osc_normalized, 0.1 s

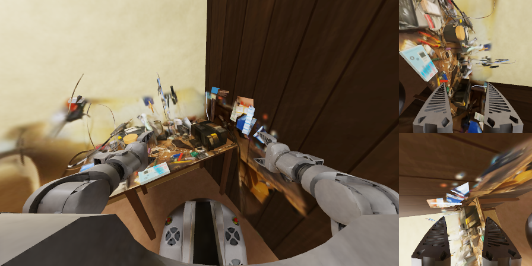R 187 -253 257, 94 0 -35, -35 1 -94, 119. L 189 243 260, 94 -1 -34, 34 -1 94, 119. Base. Camera -236 25 573, 87 0 -50, 0 -100 0

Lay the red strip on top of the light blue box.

[0.000, 0.000, 0.000, 0.000, 0.000, 0.000, -0.98, 0.000, 0.000, 0.000, 0.000, 0.000, 0.000, -0.98, 0.029, 0.013, -0.016]
